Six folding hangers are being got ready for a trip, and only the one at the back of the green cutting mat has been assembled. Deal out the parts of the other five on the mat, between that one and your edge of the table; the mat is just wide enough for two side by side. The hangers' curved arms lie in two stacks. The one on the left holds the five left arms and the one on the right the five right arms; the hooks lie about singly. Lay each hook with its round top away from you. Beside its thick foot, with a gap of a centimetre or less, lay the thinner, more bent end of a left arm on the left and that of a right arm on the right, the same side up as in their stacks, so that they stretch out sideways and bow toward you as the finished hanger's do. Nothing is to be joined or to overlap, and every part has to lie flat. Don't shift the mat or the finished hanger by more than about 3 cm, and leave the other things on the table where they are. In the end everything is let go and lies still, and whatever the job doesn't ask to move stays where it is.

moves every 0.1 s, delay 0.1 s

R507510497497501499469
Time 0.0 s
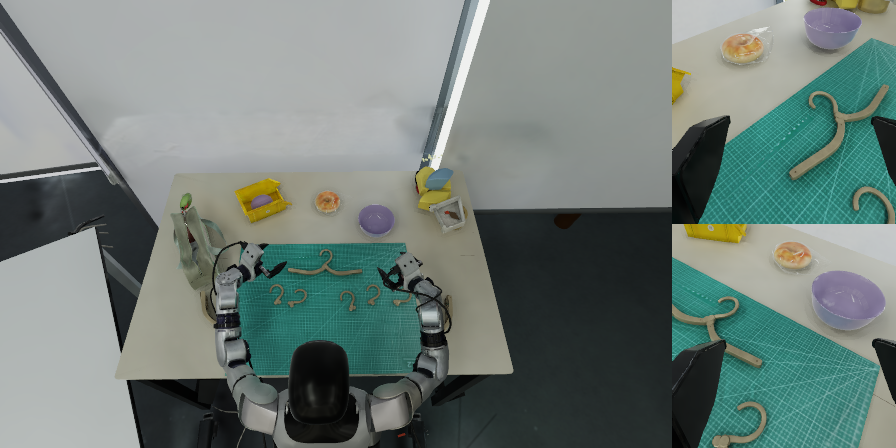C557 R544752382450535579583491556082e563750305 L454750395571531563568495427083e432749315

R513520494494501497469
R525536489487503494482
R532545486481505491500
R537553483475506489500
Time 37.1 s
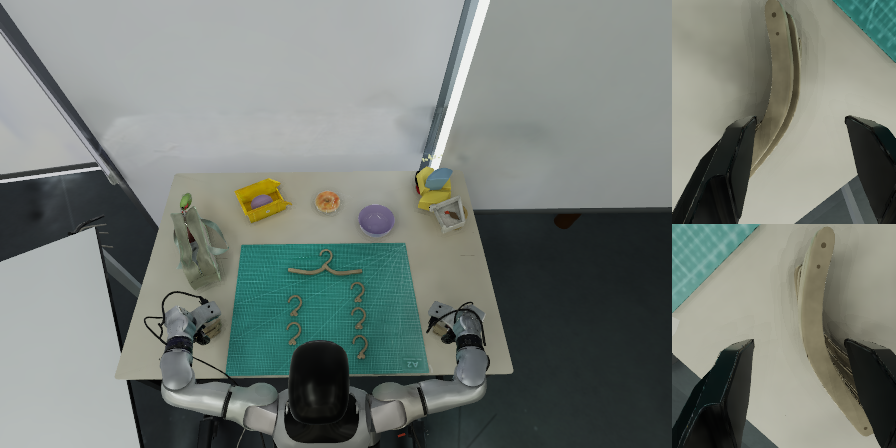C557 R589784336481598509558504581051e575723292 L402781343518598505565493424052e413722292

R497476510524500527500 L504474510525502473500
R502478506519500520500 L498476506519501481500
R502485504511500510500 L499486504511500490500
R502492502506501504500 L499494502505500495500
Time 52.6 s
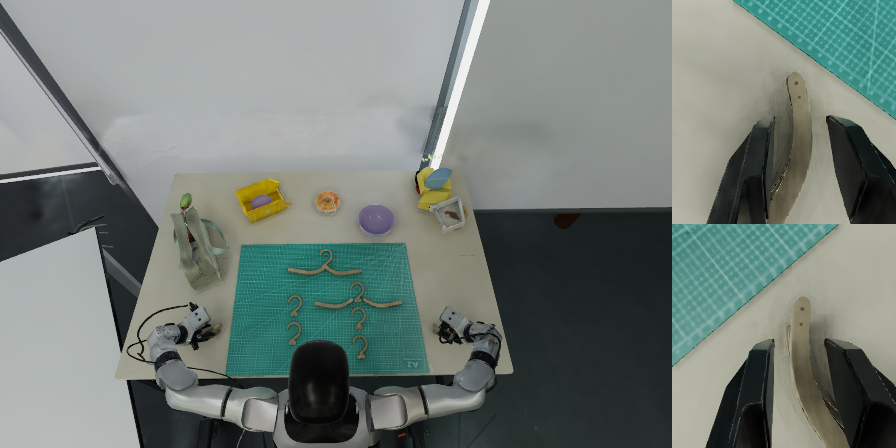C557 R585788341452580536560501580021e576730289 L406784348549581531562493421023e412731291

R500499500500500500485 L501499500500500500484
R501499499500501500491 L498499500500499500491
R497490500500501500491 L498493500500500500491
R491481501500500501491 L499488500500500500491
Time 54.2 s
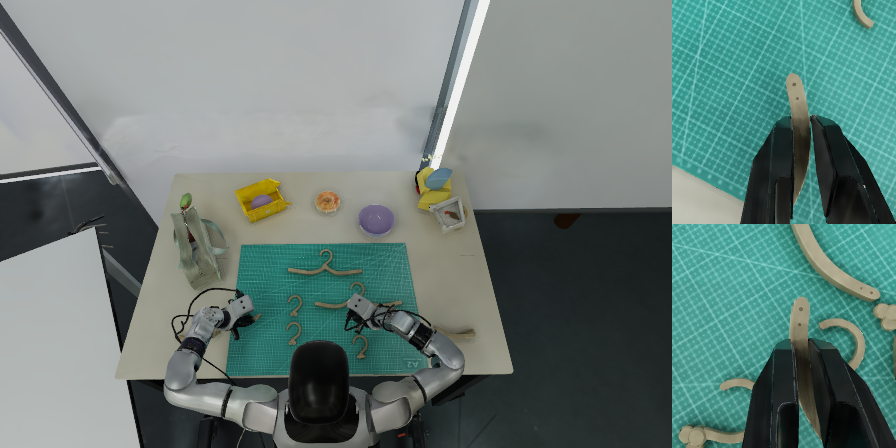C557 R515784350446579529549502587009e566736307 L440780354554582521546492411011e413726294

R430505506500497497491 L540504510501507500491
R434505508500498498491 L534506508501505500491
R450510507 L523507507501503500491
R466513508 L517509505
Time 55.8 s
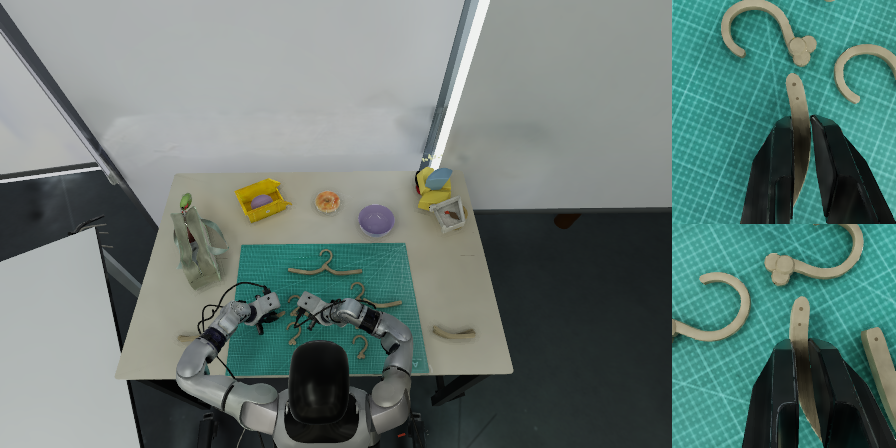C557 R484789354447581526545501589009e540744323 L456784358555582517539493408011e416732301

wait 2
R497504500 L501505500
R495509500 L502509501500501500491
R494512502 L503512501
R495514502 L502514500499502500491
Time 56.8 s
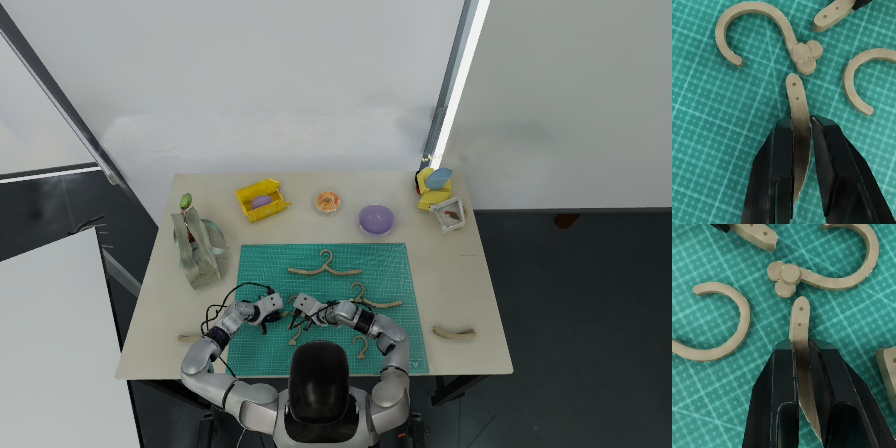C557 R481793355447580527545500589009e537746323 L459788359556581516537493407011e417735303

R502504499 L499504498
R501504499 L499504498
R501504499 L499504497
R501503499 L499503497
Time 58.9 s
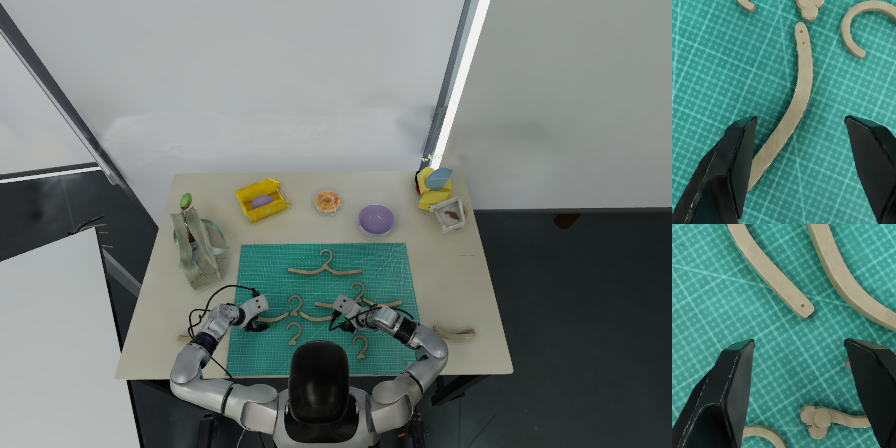C557 R513789350451582528551501586051e562739311 L446784355553583518541493409051e414729296

R564489493503502502500 L460492492502492498500
R564489495503502502500 L460492493502491498500
R565490496503502502500 L459492492502491498500
R568490498503502502500 L458492493502491498500
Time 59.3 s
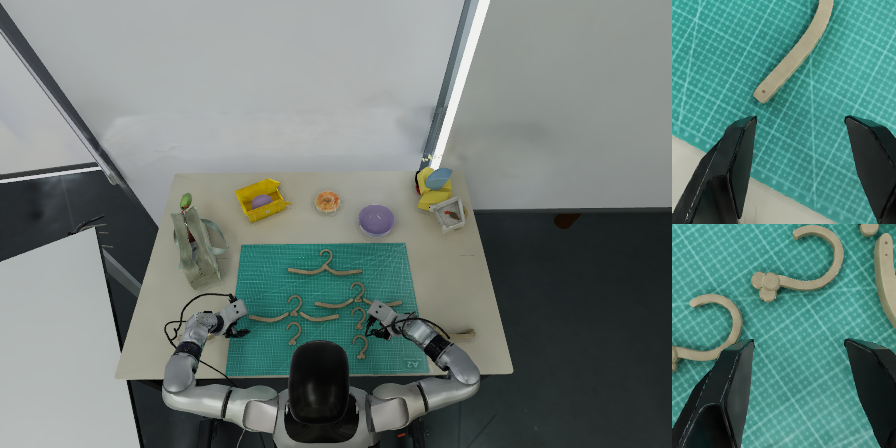C557 R538787344451582529554502584051e574729294 L431782351552583523549493413051e412726291

R570489499504503502500 L457493492501491498500
R572489499504503501500 L457494492501491499500
R574490498504503500500 L457494491501492500500
R573492497503503500500 L462495492501493500500
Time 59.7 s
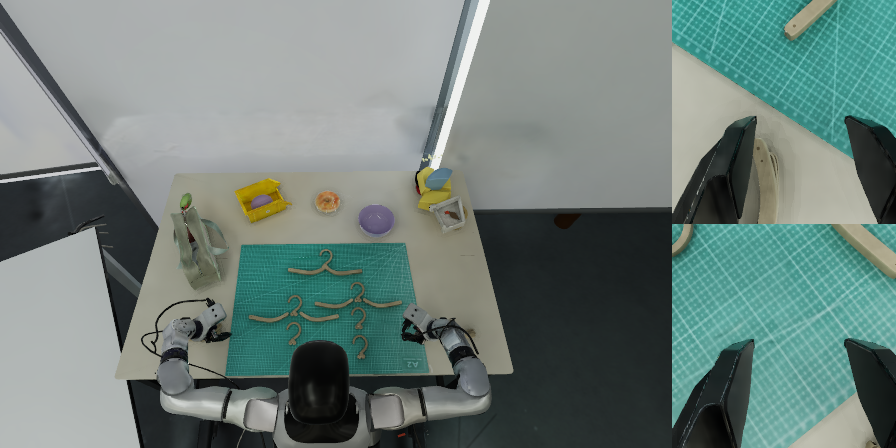C557 R561785341450580532557503582051e576722286 L417781348550582527557493418051e412725289

R573494494502504499500 L467496492501494499500
R559495494501503498500 L475498493500496499500
R549496494500503497500 L480498495500496500500
R530496496500503497500 L488498497
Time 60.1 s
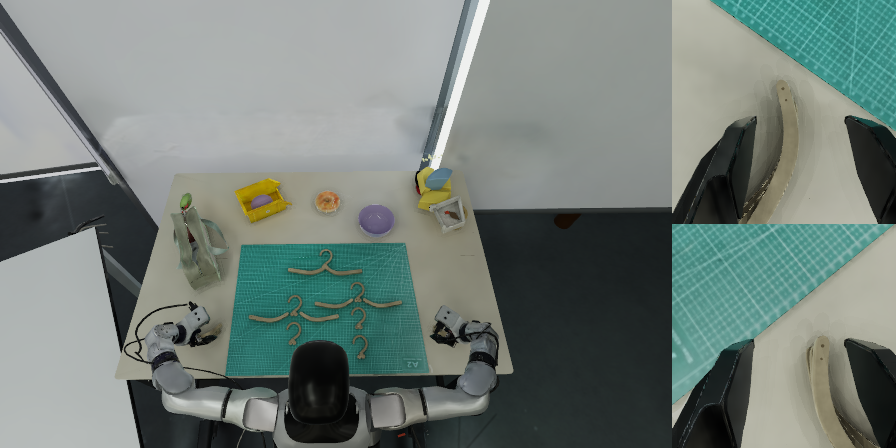C557 R581784340449579534557502582051e576726286 L406780346550582530560493420051e412727289

R518498497500503498500 L493498499
R510497497500502498500 L496498500
R508498499 L496499500
R507498499 L497499501
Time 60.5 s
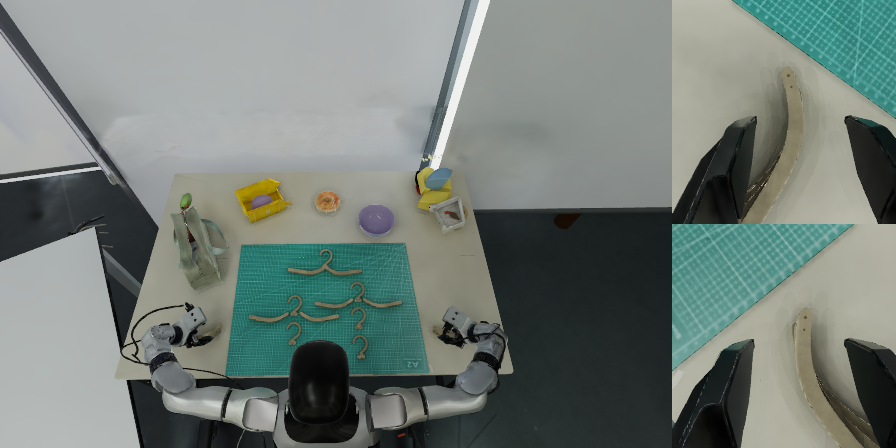C557 R585783339450579534558502582051e576728288 L405779345549582530561493421051e412728290

R507498499 L498499501
R505498499
R503498499
R502499500
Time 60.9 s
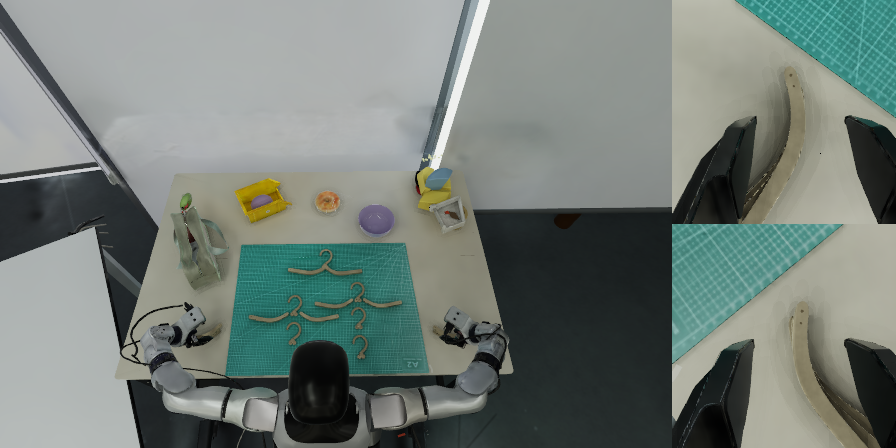C557 R586783339451580534559501581051e576728288 L404779346549582531561493421051e412728290

hold
hold
hold
hold
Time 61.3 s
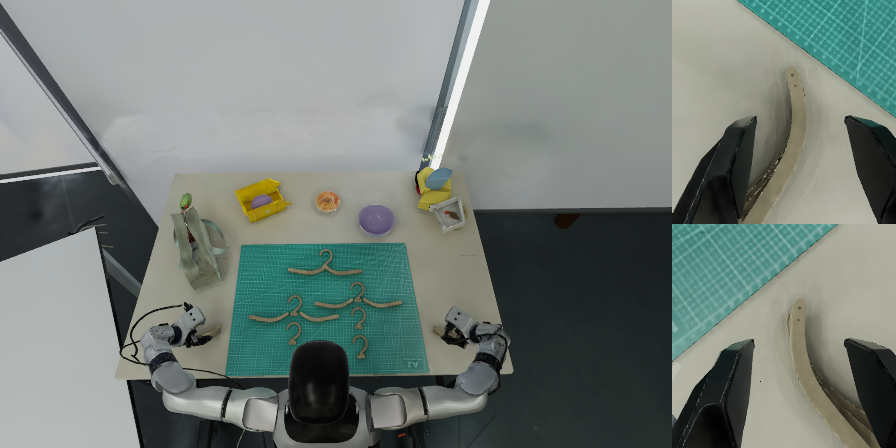C557 R587783339451580535559501581051e576728287 L404779346549582531562493422051e412728290

R496508504500502500477 L504509502500501500477
R492516508500504500477 L507517505500502500477
R493521506499504500487 L506522504500502500486
R497522501 L502521501
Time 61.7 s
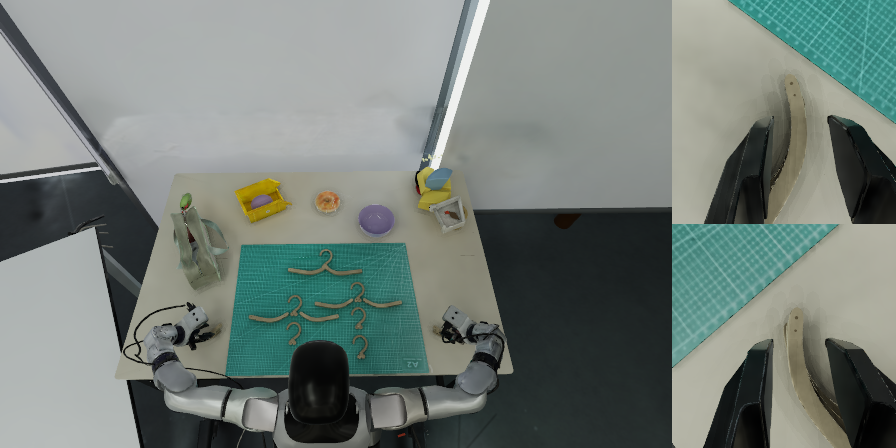C557 R585786340452579537561501579029e576729288 L406782347551580532561492421030e412730291

R500514499 L499513499
R502506499 L499507497
L499503497
L500503497
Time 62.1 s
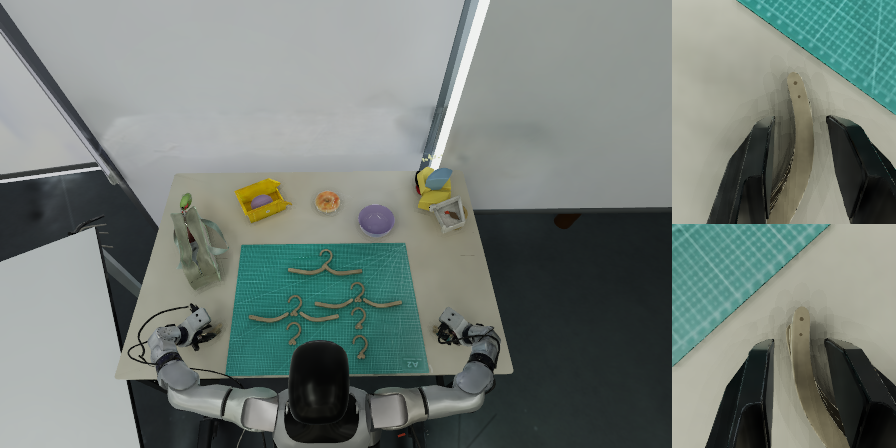C557 R585790341452580537563501578028e576732288 L406786348550580532561493421029e412733292

L499502497
L499502498
L499502498
L499501498
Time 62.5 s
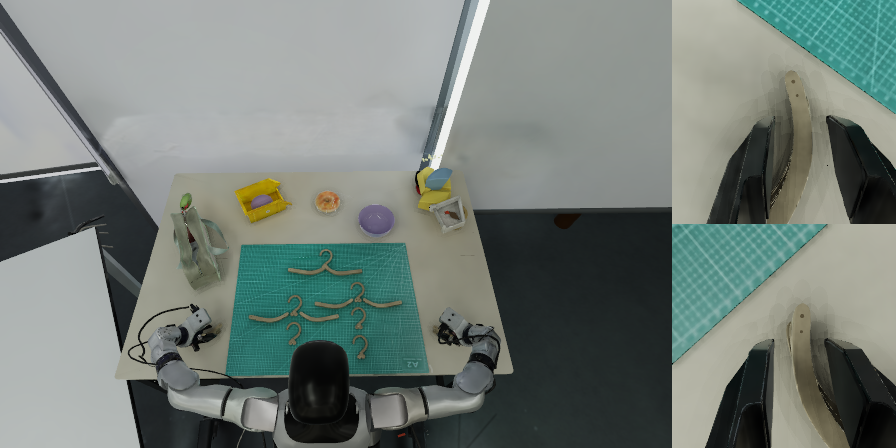C557 R585790340453580537563501578028e576732288 L406786347550581531561493421029e412733292

hold
hold
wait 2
R500500501500500500471 L501500500500500500471
R500500501500500500471 L501500500500500500471
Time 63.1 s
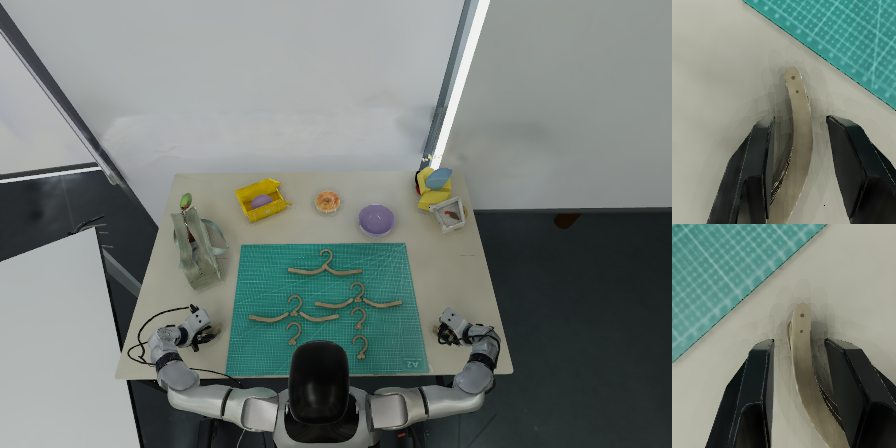C557 R585790340453580536562501578022e576732288 L406786347550581531561493421023e412733292

R500500500500500500485 L500500500500500500485
R499500499500500501491 L498499500500499500491
R499495499500500501492 L502490500500499500491
R499489500500500501491 L508481500500500500491
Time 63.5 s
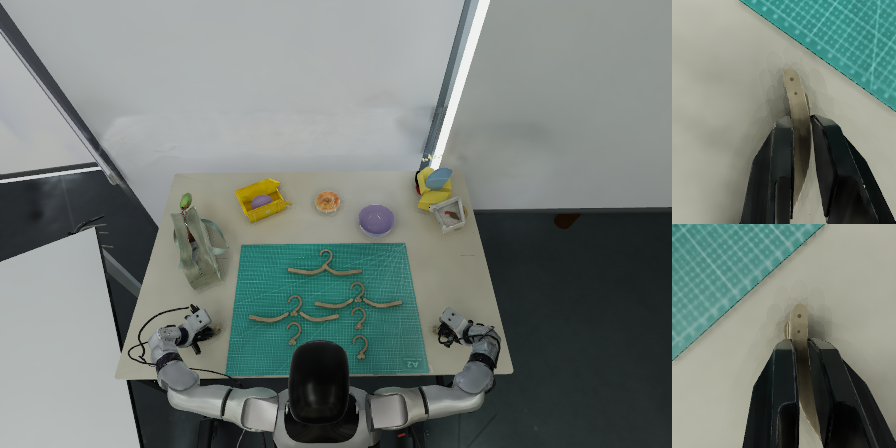C557 R585790341453580537562501578009e576731288 L406786347549581531561493421011e412732291

R492486500 L531482502500502500491
R485486501500500500492 L554488504501503498491
R472490501500498500492 L574495503501506497491
R462494502501497501491 L583498503501507497491
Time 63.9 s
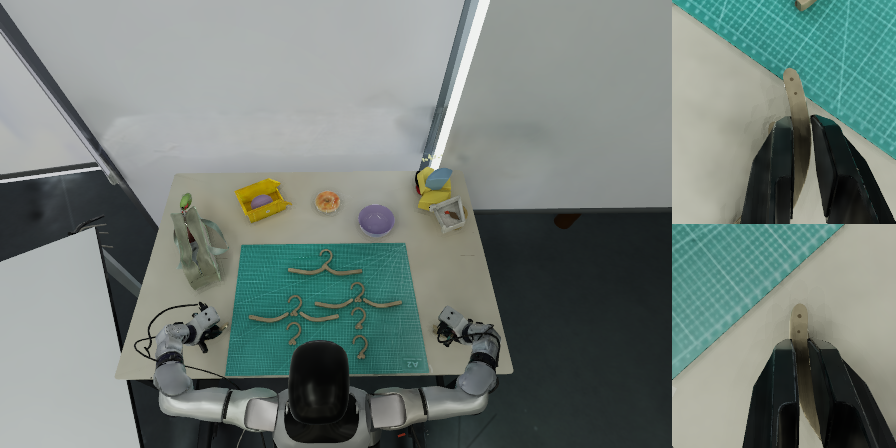C557 R583786340454581536562501578009e576726286 L416781346548583529559494419011e412724288

R453498501501496502492 L586499503501508498491
R449499501500496502492 L585497503501509498491
R447500501500495501492 L583498502500509499491
R447500501500494501492 L583498501500510499491
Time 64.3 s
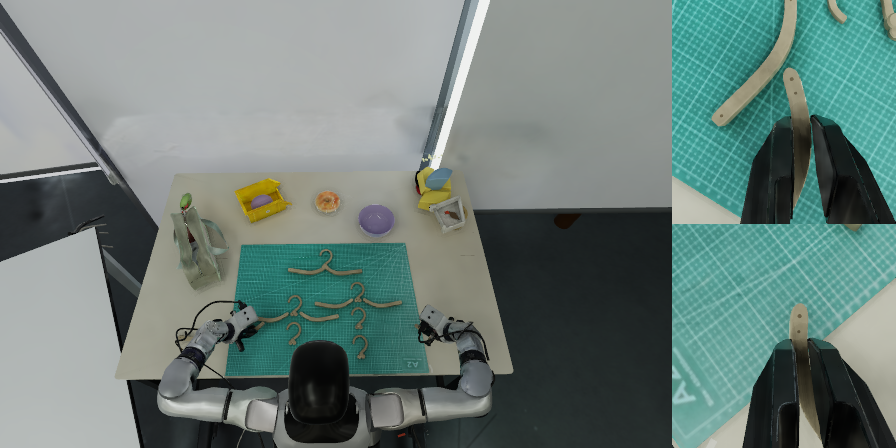C557 R568785341451580534558501581009e576721285 L444781347552582525551493414011e412722289

R448499501500494501492 L582498499500510500491
R449500500500494500492 L579498498499509501491
R451501499500495500492 L578498497499508501491
R452501499500495499492 L576498496499508501491
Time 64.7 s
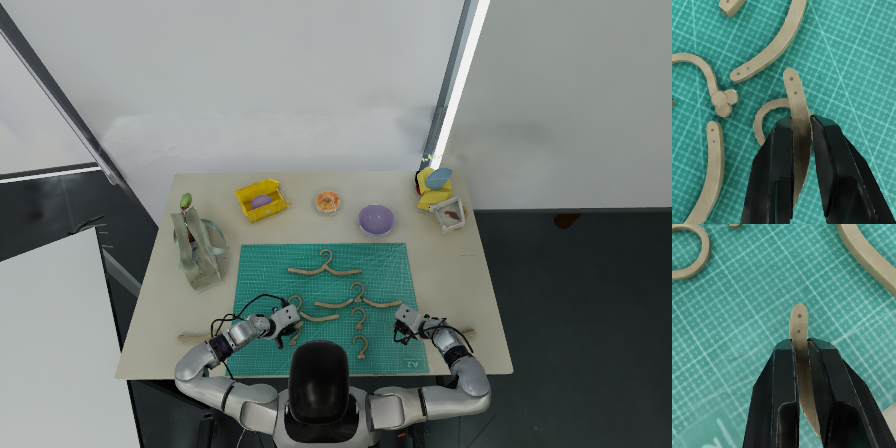C557 R550785342449580531553501585009e576722287 L475781347556581519541493409011e417733302

R459503500500496499492 L572500496499507501491
R465506500 L568501499499506501491
R478510500 L550508500500503501491
R486511500 L534512501
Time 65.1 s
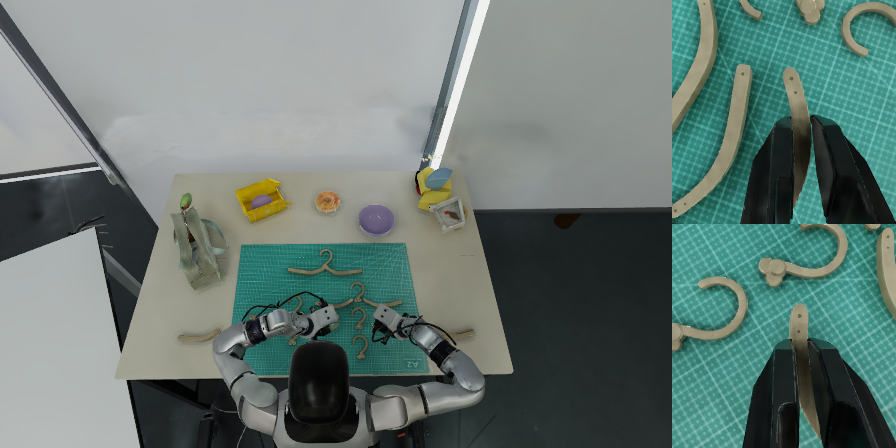C557 R536787343448580529550501587009e575728291 L501782346557581513534492406011e433743318

R494507500 L516508502
R496502502 L511500501
R498499502 L506496502
R498498502 L507494500502503498491
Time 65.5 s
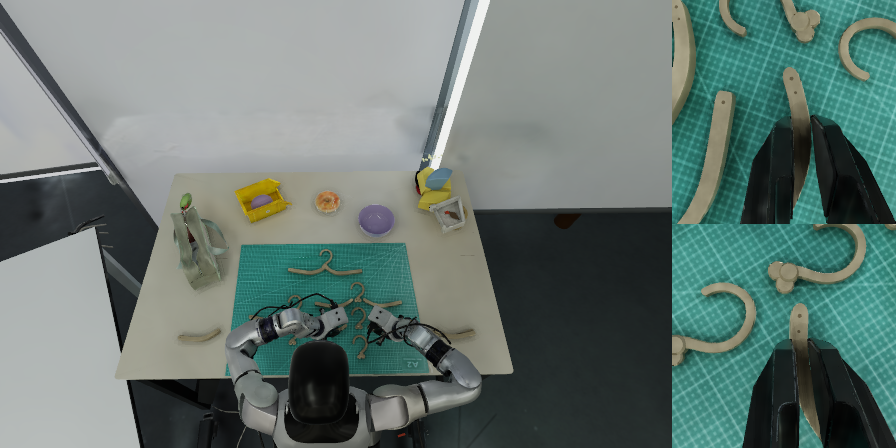C557 R534789342448581528550502586009e575731293 L505786346555583513535492407011e439746321

R498498502 L507494500502503498491
R498498501 L507494500502503498491
R498498501 L505494501
R498498501 L504496501
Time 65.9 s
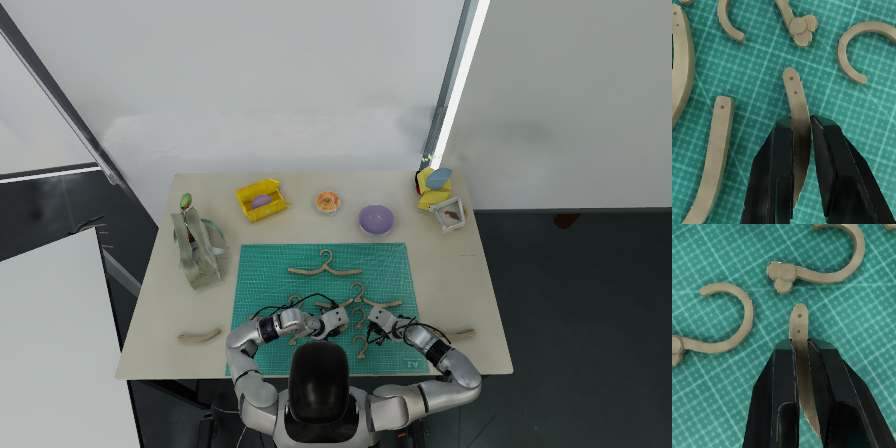C557 R534789343448581528550501587009e574731293 L506785346555582513534492406011e439746321

R498499501 L503497500
L502498501
hold
hold
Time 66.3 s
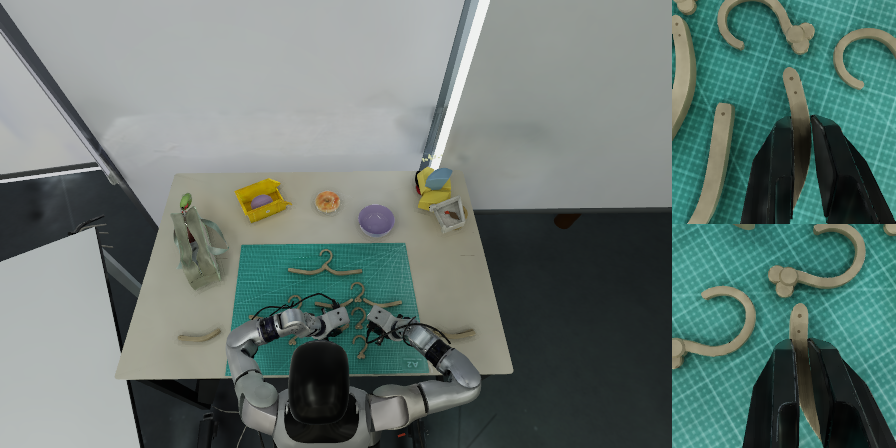C557 R533789343448580529549501587009e574731293 L507785346556582513533493406011e439745321

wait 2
R500504501 L502505500
R499509502 L505509501
R498512503 L506513500
R498514502 L505516500
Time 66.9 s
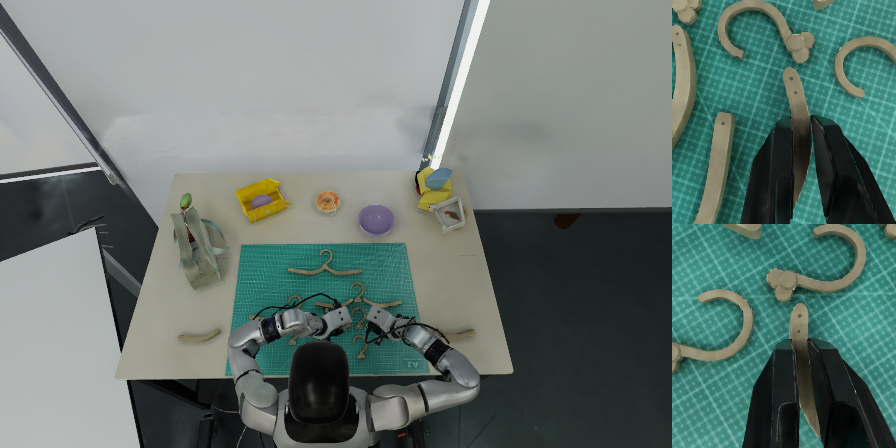C557 R533790344448580529549501587009e574733294 L508785347557581514532494406011e440746321

R499512501 L504514500
R499509501 L503512500
R500506500 L501508499
R500504499 L500505499
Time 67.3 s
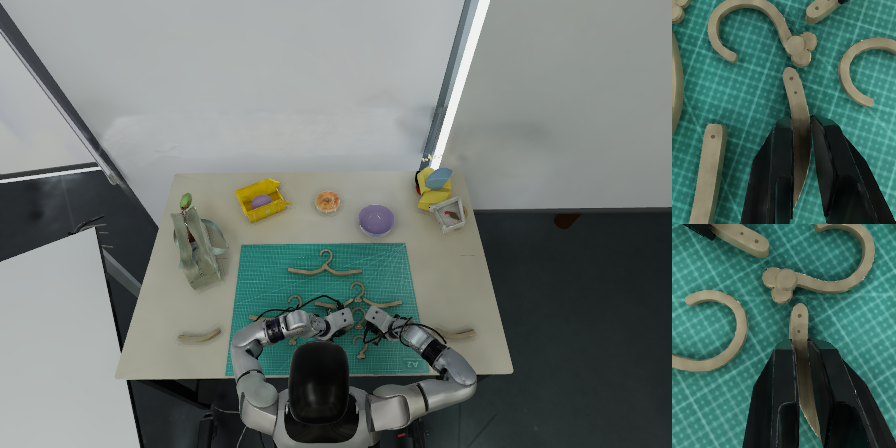C557 R532794344448580529549501587009e573735295 L510789347557581514532494406011e442748321

R501502499 L499504498
R500502499 L499504498
L499503498
R501502499 L499503497
L499502498
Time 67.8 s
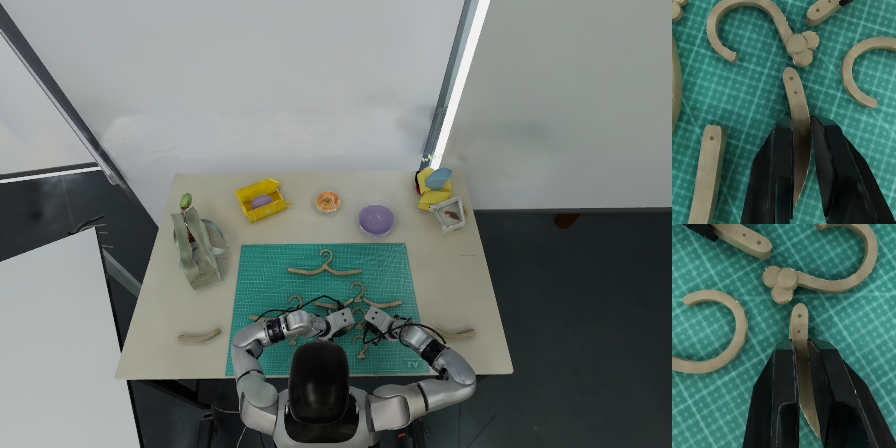C557 R532794344448580529549501587009e573736295 L510789347557581514533494406011e442748321

L499502498
hold
hold
hold
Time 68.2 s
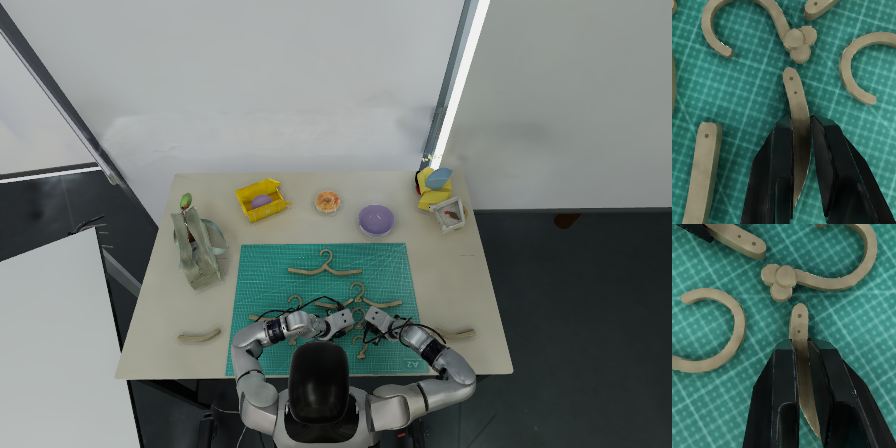C557 R532794344448580529550501587009e573736295 L510790347556582513532493406011e442748321

hold
R500500500500500500540 L500499500500501500540
R500499500500500500540 L500499500500500500540
R500493500500500500534 L496489501500500501534
R500487500500500500514 L493477501500500500514
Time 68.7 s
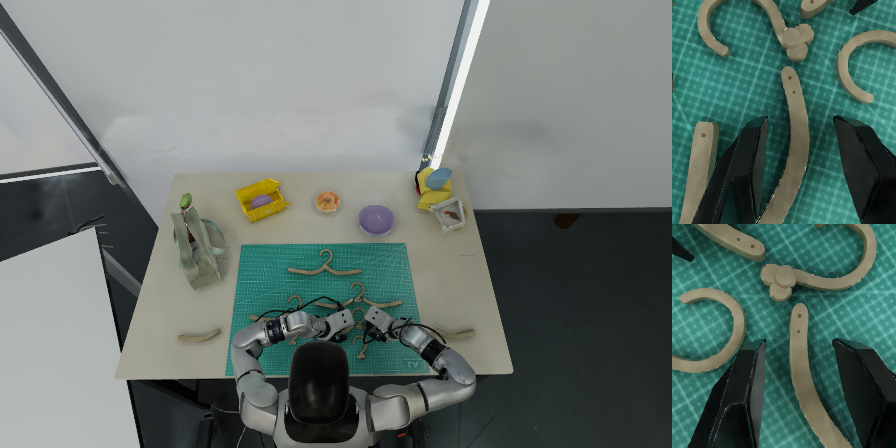C557 R532794344448581529550500587043e573735295 L510790347556582513532493406043e441748321

R506483499 L470475499499498500500
R513482499 L450478497499497499500
R526486498 L432486496500495499500
R534490498500501502500 L431490493500496498500
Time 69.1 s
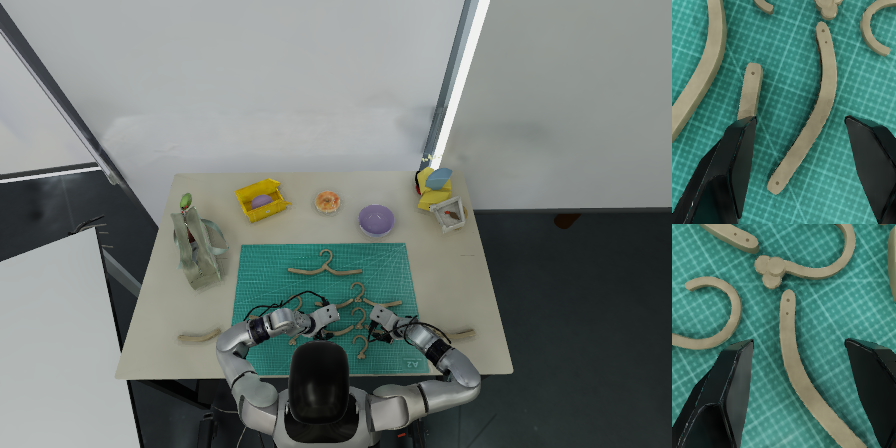C557 R537790344449581529550500587051e575731293 L495784348554583516537493407051e431742316

R543493499 L429493497502495498500
R546492501 L429493500502494498500
R549493501503501501500 L429493502503494498500
R550493501 L428493504503493498500
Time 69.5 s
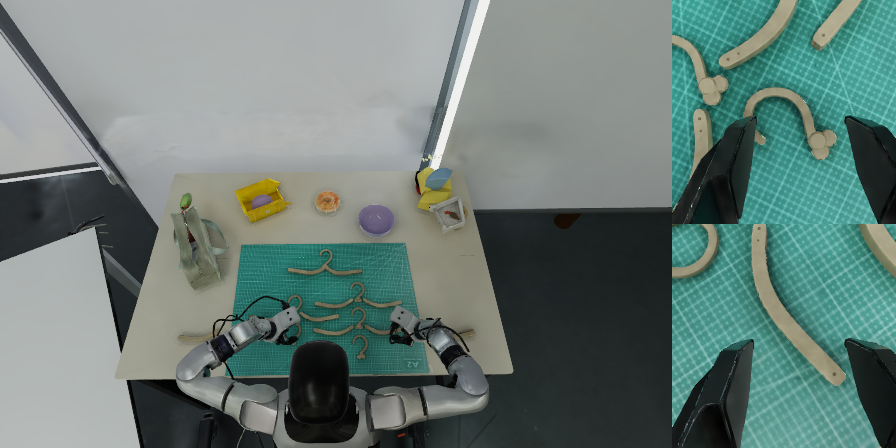C557 R552788341449581528551502586051e576725287 L467783345552583518545491411051e415732299

R551493500 L425494505504493498500
R553493500502501500500 L423494505504493499500
R554495498 L420494505504493500500
R553496497501503500500 L418496503503492500500
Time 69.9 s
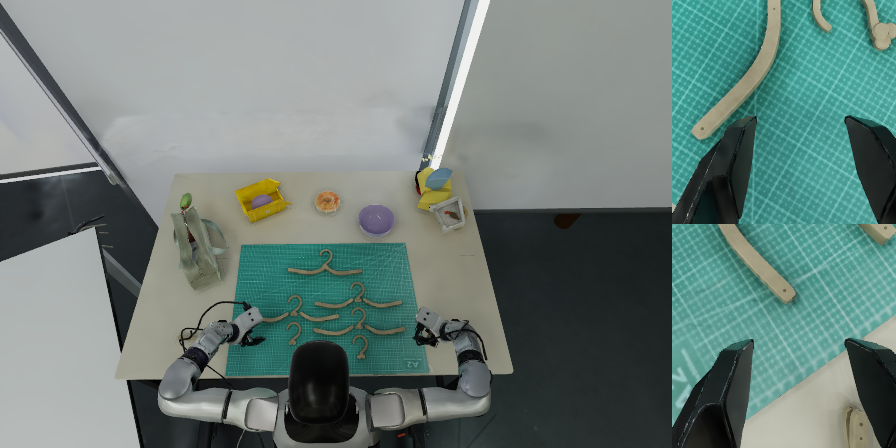C557 R568787340448580530551501586051e576724286 L441782346553582524553491415051e412723287

R548497497 L417498501502492501500
R542496498 L418499500501493502500
R533496498 L433500498500495502500
R527497496 L444500496499495503500
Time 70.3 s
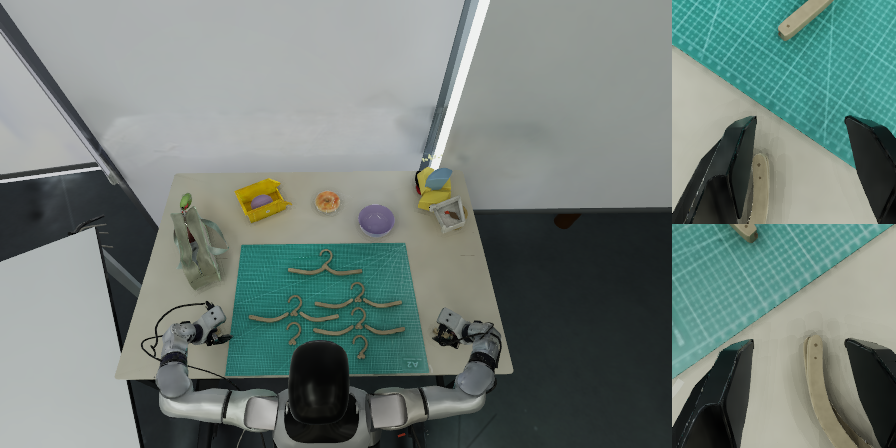C557 R582786339447579531552501585051e576731288 L416782347553580529558492419051e411726288

R517498496 L464498495499496503500
R510499497 L479498496499497503500
R505499498 L489497496499498503500
R503499500 L493498498
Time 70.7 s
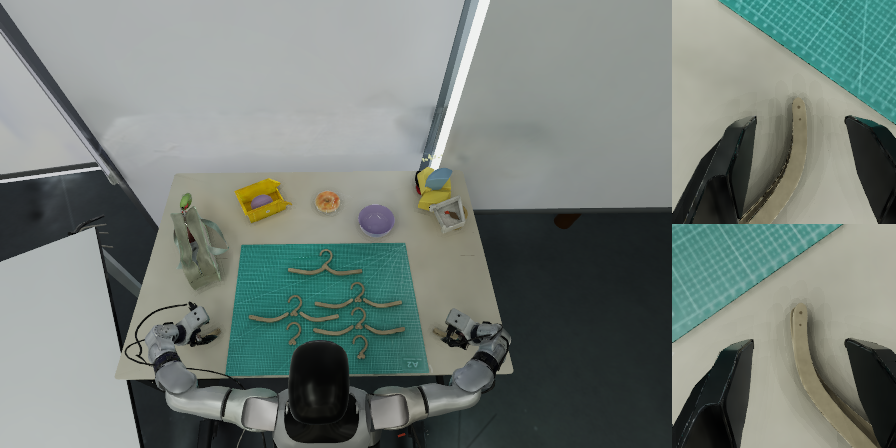C557 R587785338448580531552501585051e575734291 L406782347551581530559492420051e412732291

R502499500 L494498498
R502499500 L493498498
L494499498
L495500498
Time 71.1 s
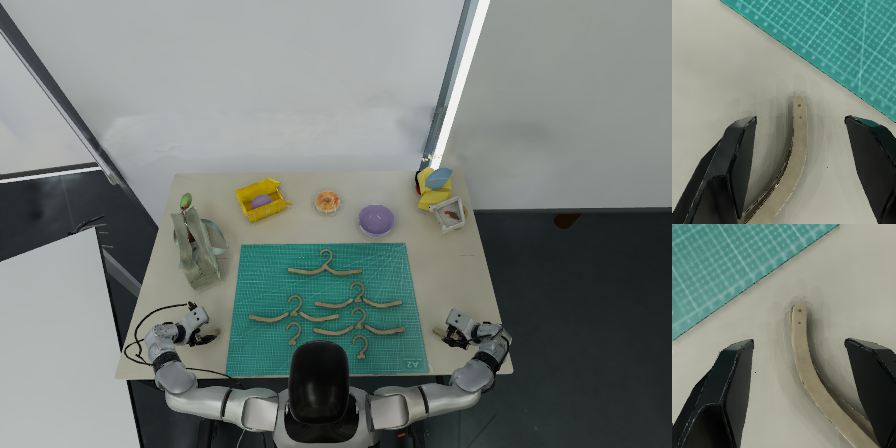C557 R588785338448580531552501585051e575734291 L406781347550581530560493420051e412731291

L497500498
hold
hold
hold
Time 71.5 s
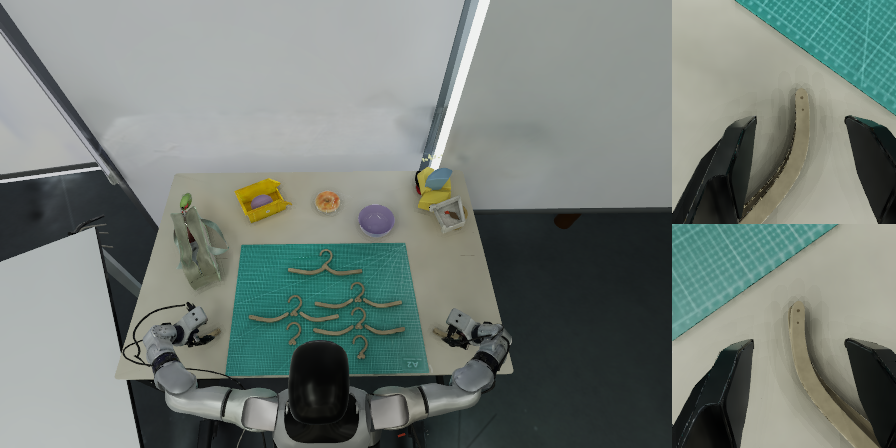C557 R588785338449580531553501585051e575734291 L405781347549582530561493421051e412732291

hold
R498509502498497497476 L503509499500503500477
R496517505496494493476 L505518499500505500477
R496522503496494494487 L504522499500505500486
R499523499496496496500 L502520499500503500500
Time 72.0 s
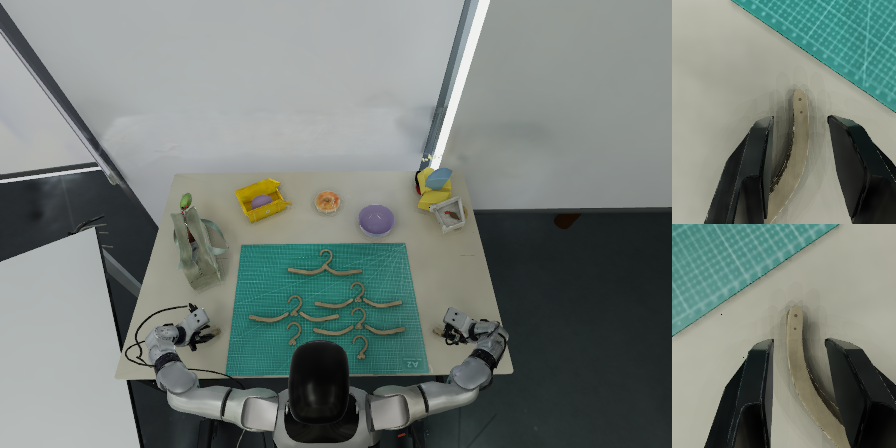C557 R587788340450582528550500587029e574735293 L406785346550581529558493419030e412734291

R500515497498498498500 L500511500
R501507497 L500506500
R501502498
R499502499 L502502500
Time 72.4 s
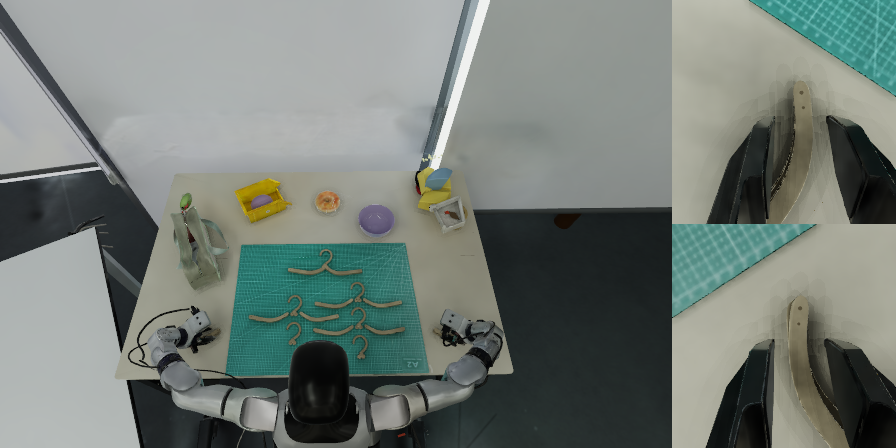C557 R587792340452584526548501588028e573738295 L406788346550582529557493418029e413737293

R499502499 L502501501
R498501500 L503501501
hold
hold
